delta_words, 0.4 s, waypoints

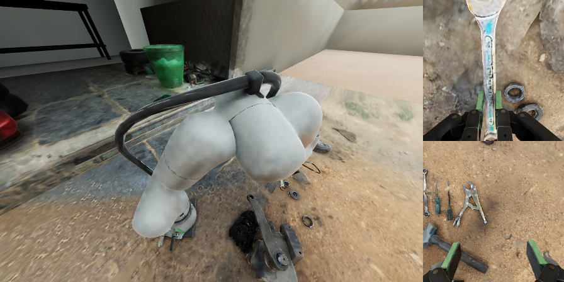R 151 311 -575, 46 89 0, 1 0 -100, 90. L 431 656 387, 3 100 -1, 96 -3 -28, 18. Camera 714, 0 69 73, 100 0 0

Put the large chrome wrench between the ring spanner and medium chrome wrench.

R right 0 tipaway 0 open 1 L left 8 up 12 near 1 tipaway 1 tipleft 2 close 18
